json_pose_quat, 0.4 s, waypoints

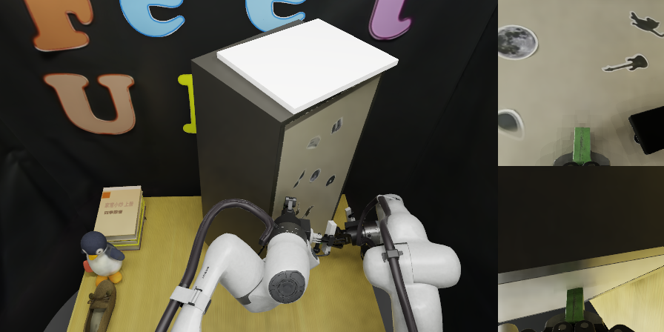R 531 -175 207, 4 95 -30, 0 -30 -95, 0. L 368 23 633, 89 -16 -42, -42 8 -91, 0. Camera -246 191 1418, 70 -6 -71, -4 -100 4
{"right": {"position": [0.531, -0.175, 0.207], "rotation": [0.590, -0.807, 0.009, -0.016], "gripper": 0.000}, "left": {"position": [0.368, 0.023, 0.633], "rotation": [0.345, -0.539, 0.650, -0.411], "gripper": 0.000}}

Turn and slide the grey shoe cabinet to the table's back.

{"right": {"position": [0.554, -0.159, 0.206], "rotation": [0.585, -0.810, 0.018, -0.017]}, "left": {"position": [0.391, 0.050, 0.626], "rotation": [0.343, -0.541, 0.653, -0.403]}}
